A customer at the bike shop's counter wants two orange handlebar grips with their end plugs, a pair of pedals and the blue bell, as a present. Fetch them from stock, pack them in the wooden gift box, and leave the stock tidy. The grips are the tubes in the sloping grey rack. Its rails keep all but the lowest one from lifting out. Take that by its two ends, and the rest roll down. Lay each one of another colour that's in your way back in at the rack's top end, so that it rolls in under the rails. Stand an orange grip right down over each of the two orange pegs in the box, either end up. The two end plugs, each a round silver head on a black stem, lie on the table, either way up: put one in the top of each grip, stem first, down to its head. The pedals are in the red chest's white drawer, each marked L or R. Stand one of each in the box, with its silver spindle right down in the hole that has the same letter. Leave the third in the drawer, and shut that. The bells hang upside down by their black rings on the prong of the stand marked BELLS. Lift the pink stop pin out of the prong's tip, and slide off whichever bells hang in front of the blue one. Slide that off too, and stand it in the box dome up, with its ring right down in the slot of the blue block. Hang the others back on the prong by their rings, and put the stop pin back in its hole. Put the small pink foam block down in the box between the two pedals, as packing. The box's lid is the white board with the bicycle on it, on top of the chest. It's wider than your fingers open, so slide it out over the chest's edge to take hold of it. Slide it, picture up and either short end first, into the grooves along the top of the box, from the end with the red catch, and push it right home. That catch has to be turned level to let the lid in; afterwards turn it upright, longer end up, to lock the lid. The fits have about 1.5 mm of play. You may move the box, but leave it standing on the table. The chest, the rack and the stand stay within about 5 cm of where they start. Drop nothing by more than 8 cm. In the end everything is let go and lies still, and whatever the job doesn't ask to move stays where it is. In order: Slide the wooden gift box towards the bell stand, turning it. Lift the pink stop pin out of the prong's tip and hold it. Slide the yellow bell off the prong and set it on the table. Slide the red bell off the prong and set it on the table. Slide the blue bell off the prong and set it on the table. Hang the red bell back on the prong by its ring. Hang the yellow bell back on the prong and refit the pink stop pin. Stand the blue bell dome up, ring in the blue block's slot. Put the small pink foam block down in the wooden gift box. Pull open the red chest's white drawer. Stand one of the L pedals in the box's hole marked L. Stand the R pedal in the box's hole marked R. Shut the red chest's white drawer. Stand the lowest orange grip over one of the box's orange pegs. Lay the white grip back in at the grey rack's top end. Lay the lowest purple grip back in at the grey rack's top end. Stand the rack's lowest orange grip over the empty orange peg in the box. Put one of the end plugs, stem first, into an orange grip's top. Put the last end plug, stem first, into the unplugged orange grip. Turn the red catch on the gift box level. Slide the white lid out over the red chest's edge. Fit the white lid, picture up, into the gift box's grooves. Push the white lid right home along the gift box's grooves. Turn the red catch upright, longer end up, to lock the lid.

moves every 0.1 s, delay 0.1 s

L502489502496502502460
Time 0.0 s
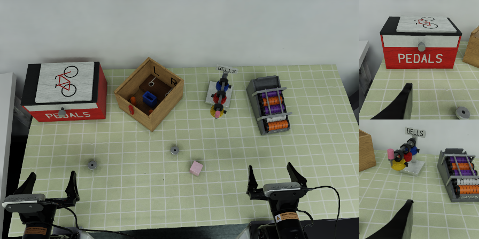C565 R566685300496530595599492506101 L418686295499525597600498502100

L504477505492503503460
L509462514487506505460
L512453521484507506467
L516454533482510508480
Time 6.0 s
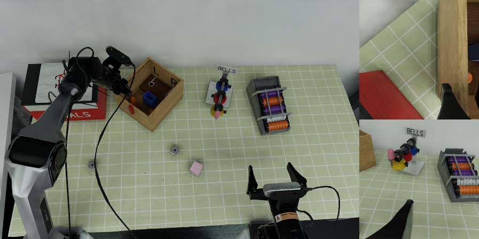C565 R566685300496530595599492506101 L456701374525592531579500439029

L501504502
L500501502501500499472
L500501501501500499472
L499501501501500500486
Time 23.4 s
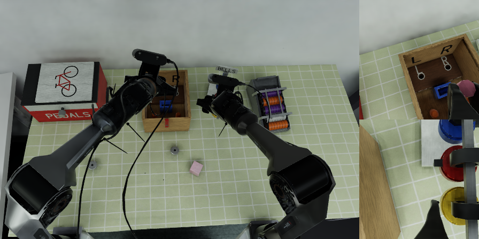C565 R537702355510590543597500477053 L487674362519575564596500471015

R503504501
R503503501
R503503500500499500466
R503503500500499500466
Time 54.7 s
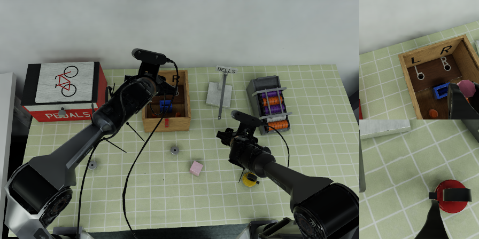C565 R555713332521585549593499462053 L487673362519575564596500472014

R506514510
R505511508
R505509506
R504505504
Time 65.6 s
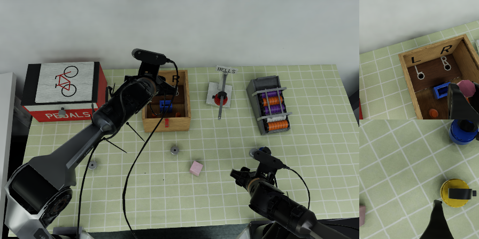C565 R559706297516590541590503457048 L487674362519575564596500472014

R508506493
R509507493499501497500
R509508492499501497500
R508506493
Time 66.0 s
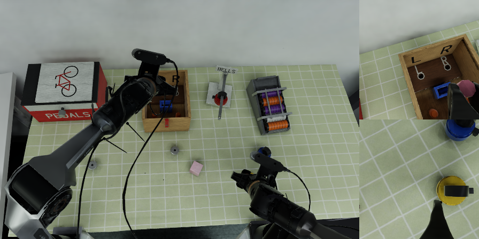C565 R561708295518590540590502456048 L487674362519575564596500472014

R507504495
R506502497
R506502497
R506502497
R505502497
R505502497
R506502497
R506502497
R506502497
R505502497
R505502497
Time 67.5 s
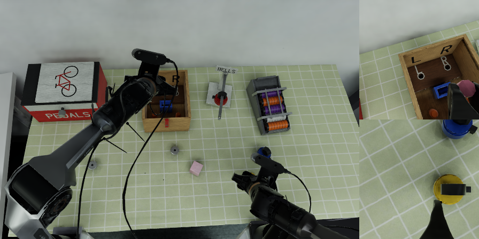C565 R561708295518590540590502456048 L487674362519575564596500472014

R504502497
R504502497
R504501498
R504501498
R504501498
R504501498
R504501498
R504501498
R504501498
R503501498
hold
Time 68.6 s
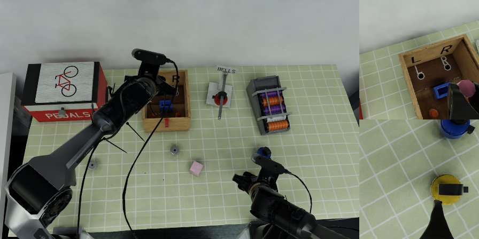C565 R562709294519590540590500456048 L487674362519575564596500472014

hold
hold
R501507504
R502513509
R501517512
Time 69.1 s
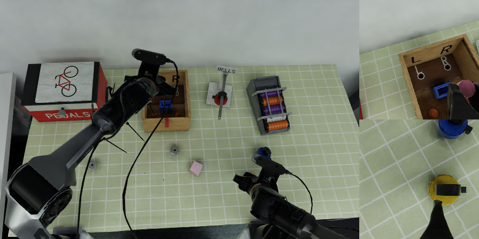C565 R563709294520589540590499456048 L487674362519575564596500472014

R498519513
R499519511
R500518510
R500515508
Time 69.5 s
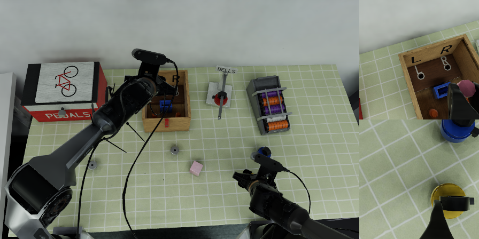C565 R564715298520589541590500456048 L487674362519575564596500472014

R499513506
R499508504
R499505502
R499503501
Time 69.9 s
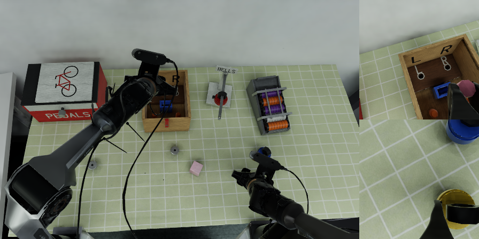C565 R564718300519589541590501456048 L487674362519575564596500472014

R499503500
R499503500499499501471
R499503500499499501471
R498503500499499501483
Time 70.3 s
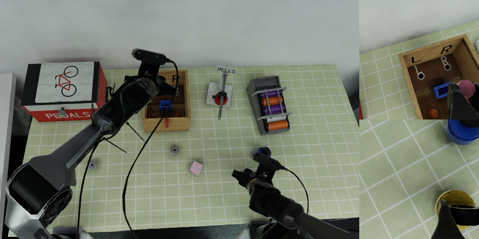C565 R564718300519589541590501456036 L487674362519575564596500472014

R498503499499499501490
R499503499499500500490
R499503499499500500490
R498490501
R497478502499499501490
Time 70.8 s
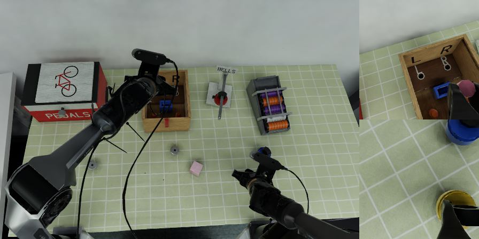C565 R564718300519589542590501456030 L487674362519575564596500472014

R486470516498496500490
R475466530499494501490
R470472538499492501490
R471480539499492501490
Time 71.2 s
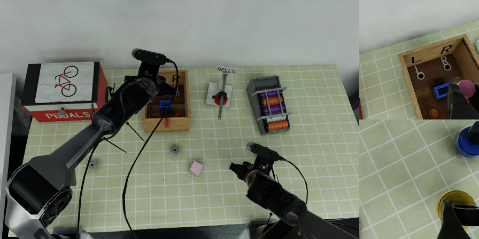C565 R561710304518589542591501459030 L487674362519575564596500472014

R473486536499493500490
R482492525499496500490
R482492526500496501490
R480493530500495501490
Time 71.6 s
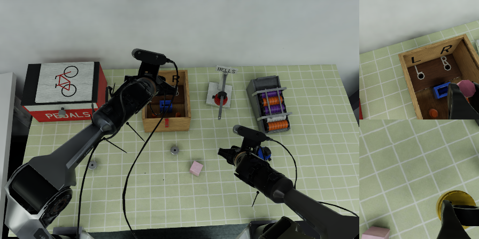C565 R551705315515590542595499468030 L487674362519575564596500472014

R475491536500494501490
R474491538500493501490
R476493535501494501490
R480495530501495501490
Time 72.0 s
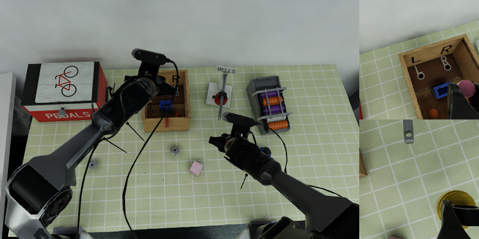C565 R545703324513590542596499473030 L487674362519575564596500472014

R486497522501496501490
R488497519500497502490
R489497518500498502490
R489497517501498502490
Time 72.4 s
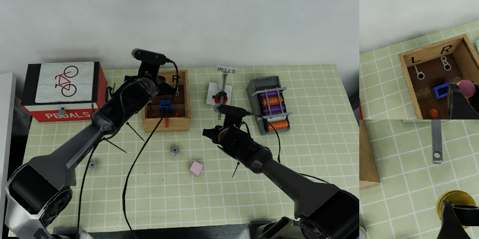C565 R540702331512590542598498478030 L487674362519575564596500472014

R491498515
R492498513501498502490
R493498512
R493498512
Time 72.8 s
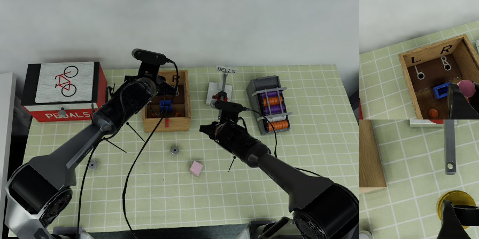C565 R538702334511590542598497480030 L487674362519575564596500472014

R492498513501499502490
R491498513502498502490
R493498511
R495498508
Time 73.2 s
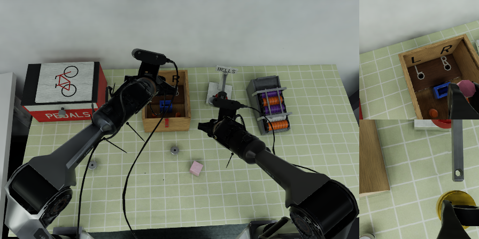C565 R537702336511590542598497481030 L487674362519575564596500472014

R495497508
R495497508
R495497508
R495497507
R495497507
R496498506
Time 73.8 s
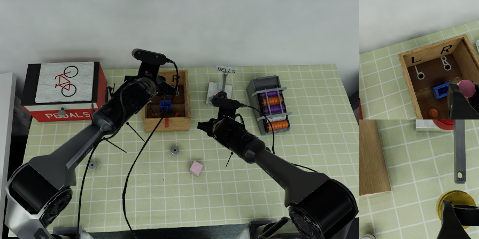C565 R537702336510590543598498482030 L487674362519575564596500472014

R497499505
R497499505
R497499505
R497499504
R497498504
R497498504
R497498504
R497498504
R497498504
R497499504
R498500503
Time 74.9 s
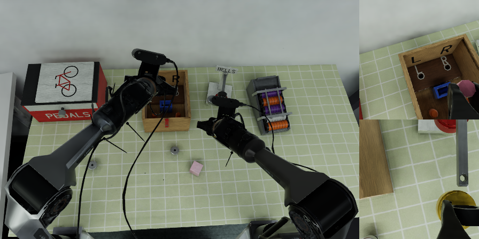C565 R536702337509590543598499482030 L487674362519575564596500472014

hold
hold
hold
R501499504
R502499508
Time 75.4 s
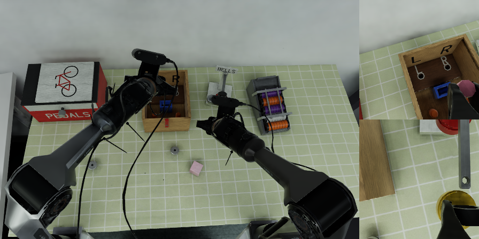C565 R536702338509590544598499482030 L487674362519575564596500472014

R504498514
R504498517
R504499520
R504499521
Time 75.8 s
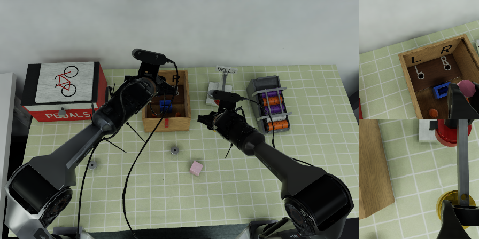C565 R537701342509590544598499482030 L487674362519575564596500472014

R505499522
R505499522
R505499522
R505500522
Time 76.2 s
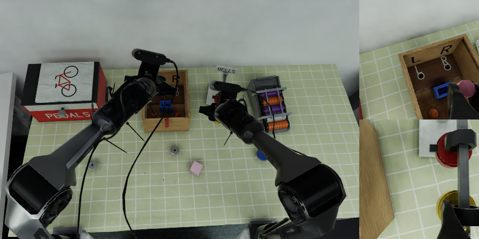C565 R538701349509590543598499482030 L487674362519575564596500472014

R503503515
R502506508
R500505502
R499502501
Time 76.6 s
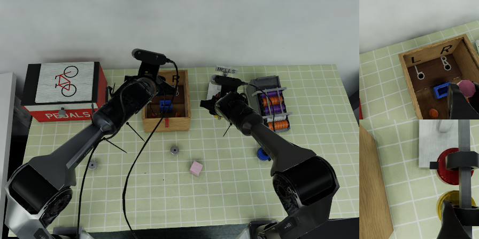C565 R539702355508590543598499482030 L487674362519575564596500472014

R500501499501500499519
R501501499501500499519
R501501499500500499513
R500502498
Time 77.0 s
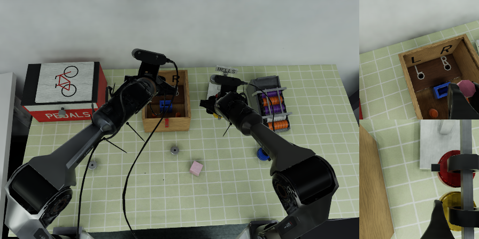C565 R539702355508589544598500482047 L487674362519575563596500472014

R500502497
R500502497
R500491494
R499479490
R507471483499506500500
R515465477500511500500
R513475480500509500500
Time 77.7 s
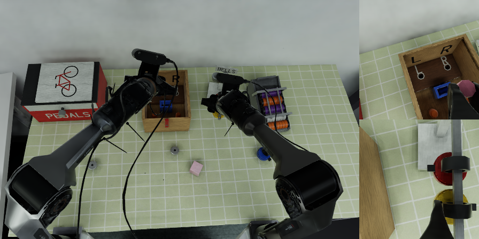C565 R540698354509589544598500481048 L487674362519575563596500472014

R520488478499513501500 L512501499
R527499475499517500500 L524502497500501500490
R524503477499514500500 L522501497
R527507477498515499500 L530500495501502500504
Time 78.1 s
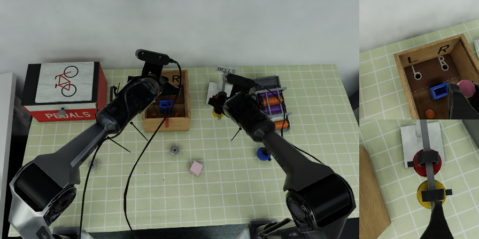C565 R546692348514589543594502466048 L491675362519576563596499472014

R528509477498515499505 L535499494502503500500
R528511476498516499505 L539499493502503500490
R530513473499517499500 L541501490502503500490
R530515472499517499500 L541502488502502500504
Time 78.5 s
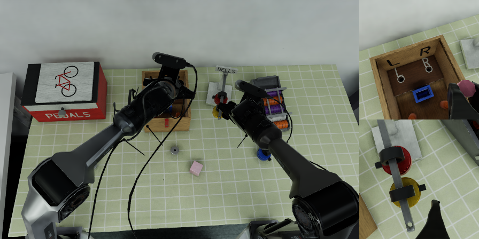C565 R553695342520590539588501452052 L502676360521575562595499469014

R529515472499517499500 L540502488502502500500
R528516472499516499500 L540502486502502500500
R527517471499516499500 L540502484502502500490
R526517472500516499500 L538502484503502500490
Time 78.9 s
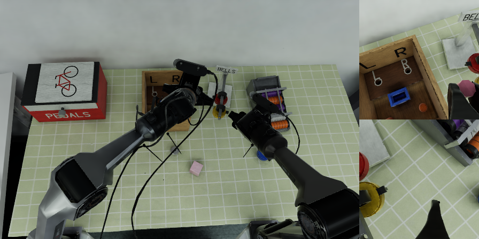C565 R561700335526590534579500439052 L514678357523575562594499466014

R525516472500515499500 L537502481503502499504
R524514472501515499500 L537503480503501499500
R520512475501512499500 L532501482
R517509478501511499500 L527502483502501499490
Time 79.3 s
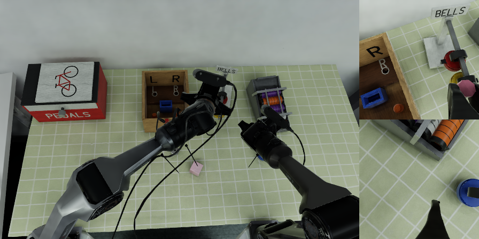C565 R569705326533590528566499425052 L528681351525574563593499464014

R514507482500509499500 L522502486
R512506484500507499500 L518501488502501499504
R510504487500505499500 L513500491
R508503489500504499500 L509502494
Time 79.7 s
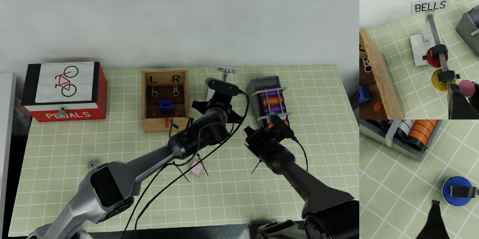C565 R573708321535590525559500419052 L535683346526573563593499462014

R507502491500503499500 L506503497502500500490
R506502492 L504504499
R506502492500502499500 L504505499502500499504
R505501492 L505504498
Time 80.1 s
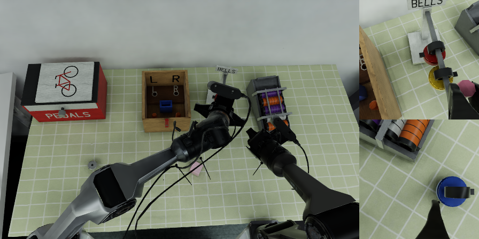C565 R574708320536590525557500418052 L536686346525573563593500463014

R505501493 L505504498
R504500494 L505503498502501499490
R504501495 L505502499
R503501495 L504499499502501499504
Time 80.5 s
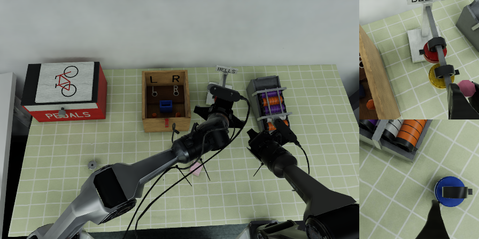C565 R575709319536590525556500417052 L536688345525573563593499463014

R503500495 L504498499
R503500495 L504498499
R503501495 L504497499502501499490
R503501495 L504496499
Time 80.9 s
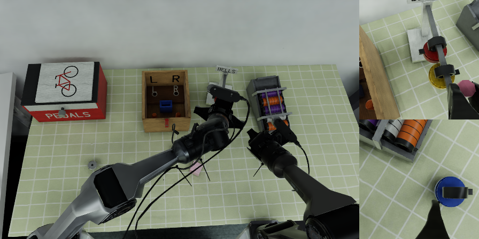C565 R575709319536590525556501417052 L536689345525573563593499463014

R503501495 L504497499502501500504
R503501495 L504497499
R503501495 L503496499
R503500496 L503495499502501499490
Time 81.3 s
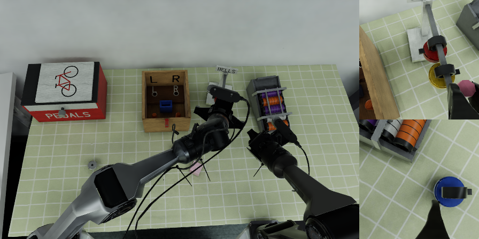C565 R575709319536590525556500417052 L536689345525573563593499463014

R502499498 L503494499
R501500499 L503494499502501499504
L503494499
L504494499
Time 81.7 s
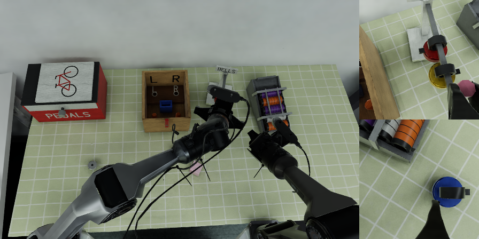C565 R575709318537590525556500417052 L536690345525574563593499463014

L503494499502501499490
L503494499
L503494499502501499504
L504494499
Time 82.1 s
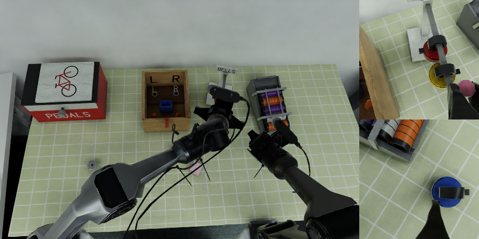C565 R575709318537590525556500417052 L536690345525574563593499463014

L504494499
L503494499502501499490
L503494499
L503494499502501499504
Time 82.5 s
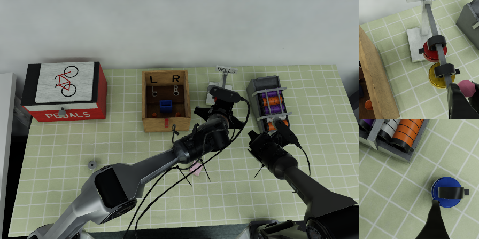C565 R575709318537590525556500417052 L536689345525573563593500463014

L503495499
L503495499
L503495499502501499490
L503495499
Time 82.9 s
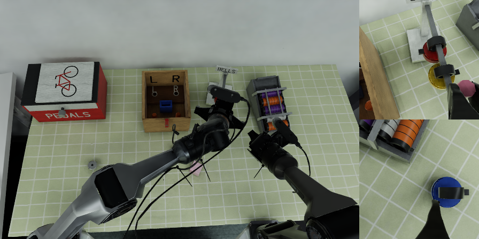C565 R575709318537590525556500417052 L536689345525573563593500463014

L502495499501500499504
L501495499
L501495499
L500497498501500499490
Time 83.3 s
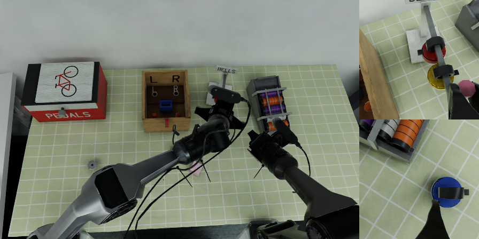C565 R575709318537590525556500417052 L537689345526573564593500463014

L498498498
L499500498501501499504
L500499499
L501497499
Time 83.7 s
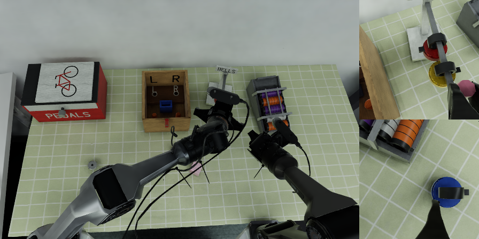C565 R575709318537590525556500417052 L536691345526573563593500463014

L501495500501500499490
L501494500
L501493500501500499504
L501493500
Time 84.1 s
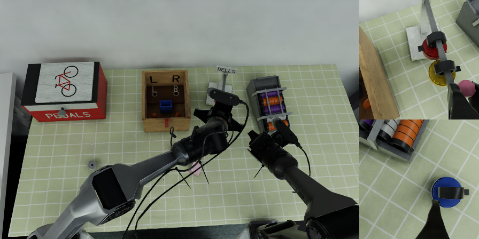C565 R575709318537590525556500417052 L536691345526573563593500462014

L501494500
L501493500501500499490
L501493500
L501493500501500499504
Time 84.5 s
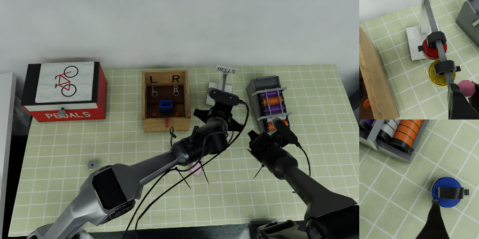C565 R575709318537590525556500417052 L536691345526573563593500462014

L501494500
L501494500
L501494500501500499490
L501494500501500499504
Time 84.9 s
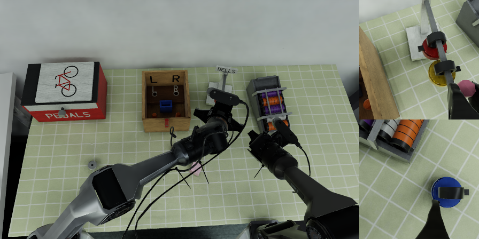C565 R575709318537590525556500417052 L536691345526573563593500462014

L501494500
L501495500
L500496500501500500490
L500498500
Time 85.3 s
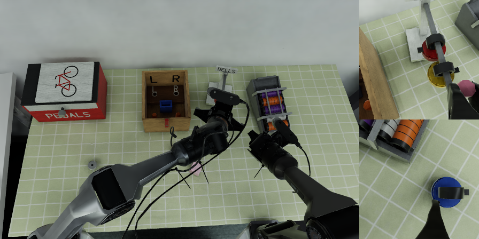C565 R575709318537590525556500417052 L536690345526572564593500462014

L500499500500500500504
hold
hold
L499501500500500500490
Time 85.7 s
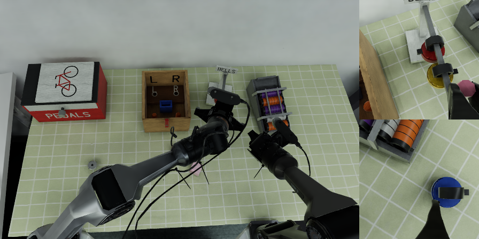C565 R575709318537590525556500417052 L537689345527572564592500462014

hold
L499502500500500500504
L499503500
L500504500
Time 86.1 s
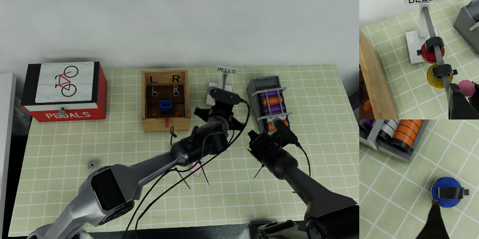C565 R575709318537590525556500417052 L537689345527571565593499462014

L500505500
L500507500
L500508500
L500509500
L500511500
